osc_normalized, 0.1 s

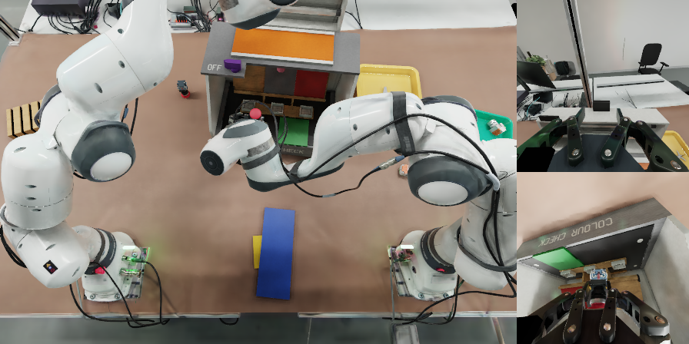R 422 33 192, 73 -29 -62, 39 92 3, 34. L 671 -67 540, 87 -11 -47, -13 -99 0, 66. Camera -88 16 1042, 35 1 -94, 0 -100 -1

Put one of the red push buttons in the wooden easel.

[0.067, 0.033, -0.015, -0.008, 0.004, 0.073, 1.00, 0.000, 0.000, 0.000, 0.000, 0.000, 0.000, -0.56]
